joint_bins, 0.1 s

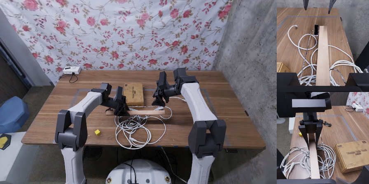R joints 5 115 114 -63 -57 -65, 433 -90 226, 16 85 -50, 99 -14 8, 53. L joints -8 119 97 -50 61 70, 418 61 126, 2 -89 -46, -100 -3 0, 26. Camera -100 -29 837, 70 3 -71, 3 -100 -2

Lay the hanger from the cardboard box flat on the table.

132 131 125 132 127 126 181 128 128 128 127 128 129 0
